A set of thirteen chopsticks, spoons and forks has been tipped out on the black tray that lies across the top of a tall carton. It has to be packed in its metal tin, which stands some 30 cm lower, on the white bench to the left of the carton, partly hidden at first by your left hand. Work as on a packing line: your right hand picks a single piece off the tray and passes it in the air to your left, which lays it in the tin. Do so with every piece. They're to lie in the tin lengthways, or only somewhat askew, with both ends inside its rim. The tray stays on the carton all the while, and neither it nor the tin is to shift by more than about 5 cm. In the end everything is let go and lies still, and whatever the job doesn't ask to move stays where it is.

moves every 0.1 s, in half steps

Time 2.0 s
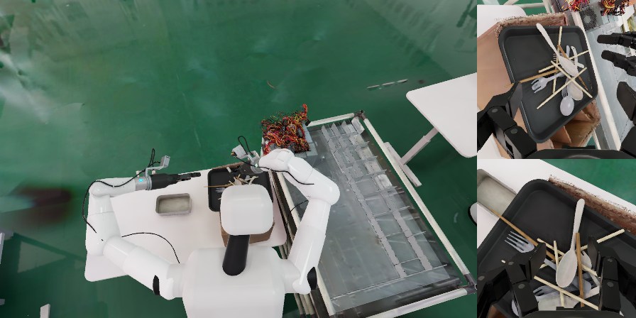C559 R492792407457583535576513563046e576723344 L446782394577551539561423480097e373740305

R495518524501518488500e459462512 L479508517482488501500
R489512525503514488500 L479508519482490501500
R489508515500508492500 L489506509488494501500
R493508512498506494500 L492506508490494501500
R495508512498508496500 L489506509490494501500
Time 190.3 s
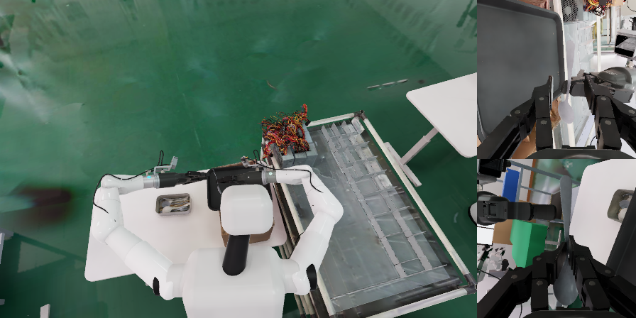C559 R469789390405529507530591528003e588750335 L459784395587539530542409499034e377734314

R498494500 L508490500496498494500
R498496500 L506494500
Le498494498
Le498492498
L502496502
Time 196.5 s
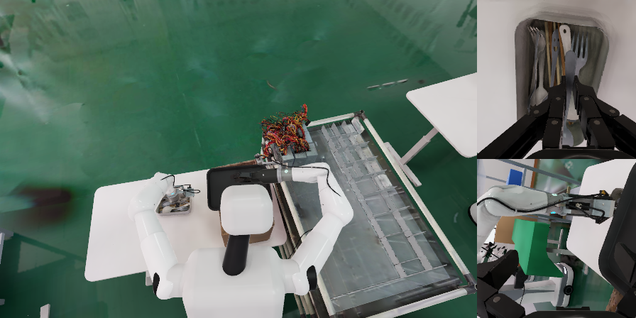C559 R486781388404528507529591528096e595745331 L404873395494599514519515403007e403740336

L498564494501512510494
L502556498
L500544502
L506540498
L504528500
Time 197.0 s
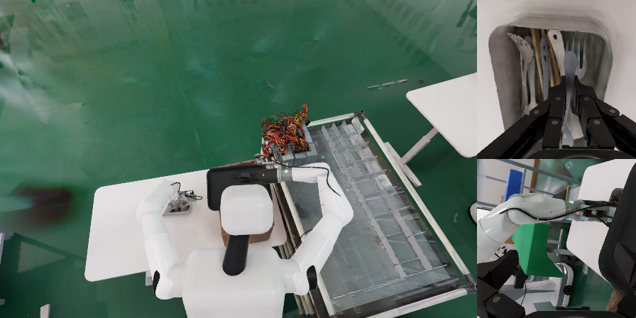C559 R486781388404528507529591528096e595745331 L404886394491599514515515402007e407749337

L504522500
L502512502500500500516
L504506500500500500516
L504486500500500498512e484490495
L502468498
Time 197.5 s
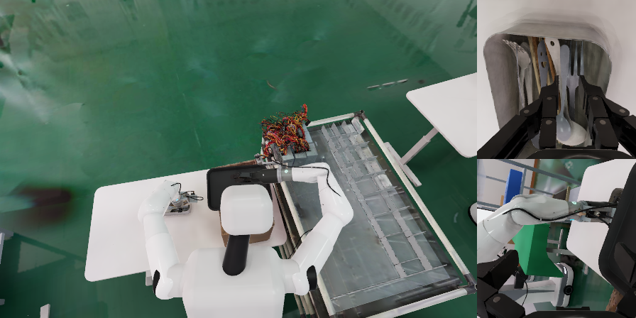C559 R486781388404528507529591528096e595745331 L405886394492599514515515402021e407750337

L494444502
L494432500
L494452500
L494460500
L496460496
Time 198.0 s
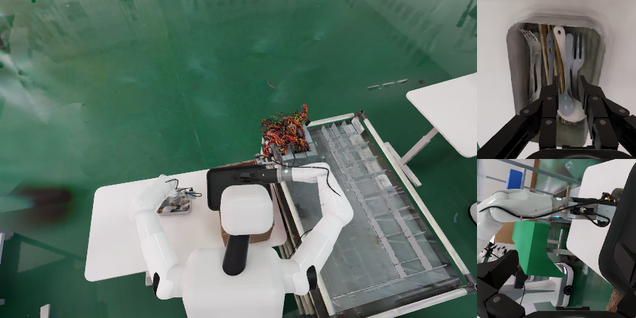C559 R486781388404528507529591528096e595745331 L405873394492599514515515402021e402740336

L496456502
Re500490504 L496466498
Re500490504 L496482498
L496484498500500502540
L496484496500500502540
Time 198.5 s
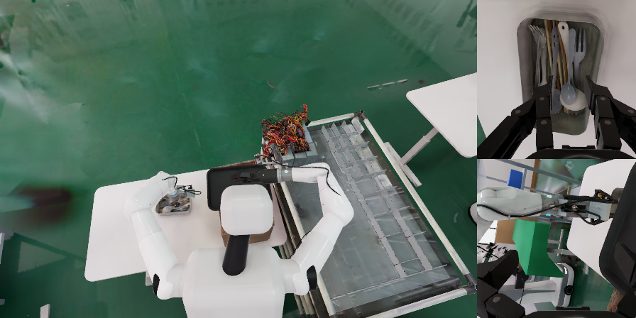C559 R486781388404528507529592528096e595744331 L405866394492599514515516402043e400734336

L496482500500500500540
L496486500500500500540
L498486500500500500534
L500484500500500500520
L498486498500498500507
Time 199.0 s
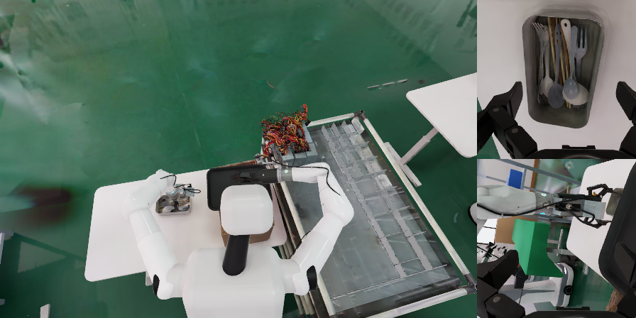C559 R486781388404528507529592528096e595743331 L405862395492599515514516402096e400731335

L498492498
L496498498
hold
hold
hold
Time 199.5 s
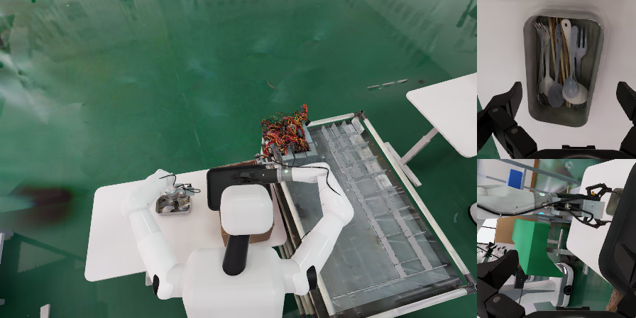C559 R486781388404528507529592528096e595743331 L405861395492599515515516402097e399731335

hold
hold
hold
hold
hold
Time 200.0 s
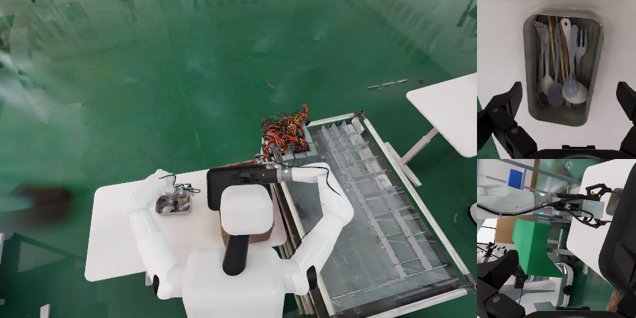C559 R486781388404528507529592528096e595743331 L404861395492599515515516402097e399731335

hold
hold
hold
hold
hold
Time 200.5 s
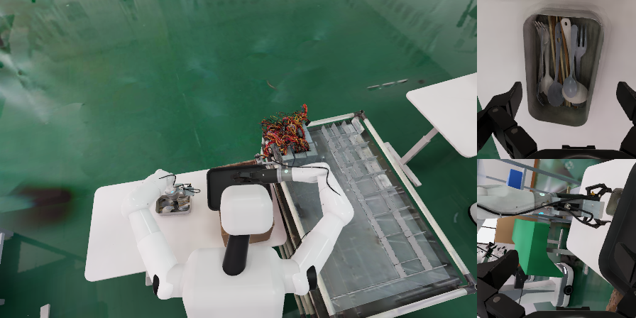C559 R486781388404528507529592528096e595743331 L404861395492599515515516402097e399731335

done
